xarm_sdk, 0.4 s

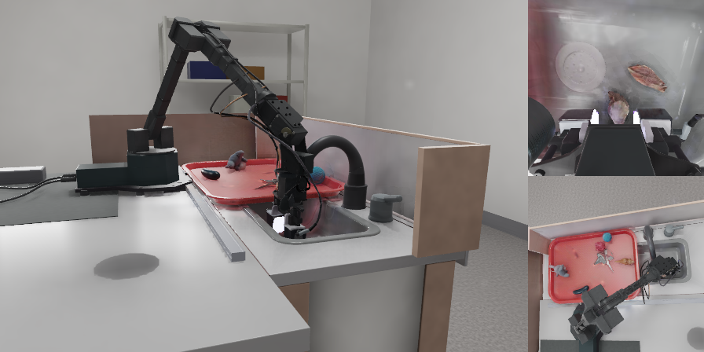R 202 -308 -17, -3 2 -100, 11 -99 -2, 36. Camera -30 -948 221, 28 94 -20, 96 -29 1
arm.set_servo_cartesian([202.4, -307.7, -17.3, -178.9, 1.5, 6.4])
arm.set_gripper_position(571)

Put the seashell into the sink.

arm.set_servo_cartesian([184.8, -282.2, 56.5, -180.3, 0.7, 6.4])
arm.set_gripper_position(600)
